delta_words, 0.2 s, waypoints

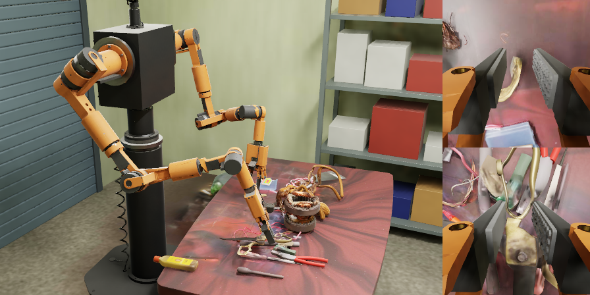R 168 875 1513, 39 92 2, -6 5 -100, 26. L 135 890 1932, -8 99 -15, -88 0 47, 27. Camera 939, 0 34 94, 100 0 0

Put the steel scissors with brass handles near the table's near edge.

R left 32 up 8 away 19 tipnear 2 ccw 2 tipright 1 close 26 L right 0 open 1
